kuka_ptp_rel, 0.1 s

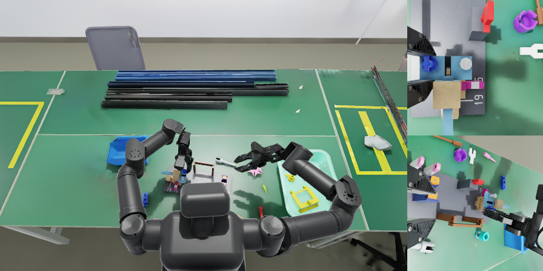R joints 102 -101 -89 -112 -47 10 52, 402 -171 225, 2 75 -67, 100 -1 1, 38. L joints 98 161 79 -55 -10 -63 -75, 422 115 99, -24 6 -97, 15 99 3, 36. Camera -161 -12 1384, 54 1 -84, 1 -100 -1

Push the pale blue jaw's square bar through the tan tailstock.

R: GRIP(39.3)
L: PTP_REL {A1 0.10, A2 0.01, A3 0.16, A4 -0.02, A5 -0.05, A6 0.02, A7 -0.13}
L: GRIP(55.2)
